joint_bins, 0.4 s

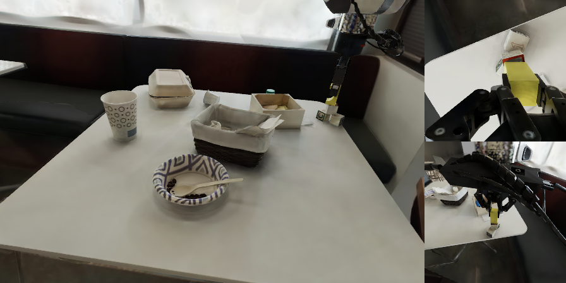R joints -21 23 -29 -121 16 141 -65, 376 -437 106, 0 0 -100, -8 100 0, 30. Camera 297 407 358, 44 -73 -52, -83 -55 5

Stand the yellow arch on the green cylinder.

131 121 124 129 122 120 132 1
